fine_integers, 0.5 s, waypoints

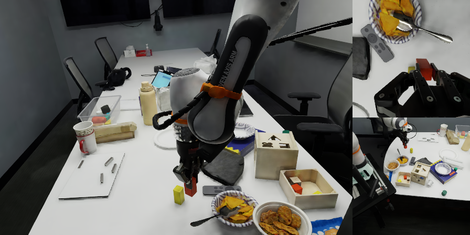R 493 135 142, 2 0 -100, -13 99 -1, 29. Camera 86 540 625, 68 -61 -42, -70 -71 -8
49292,13454,14185,-2097,31171,-91,2872

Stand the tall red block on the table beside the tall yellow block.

53904,20403,10381,-5000,31038,-81,0
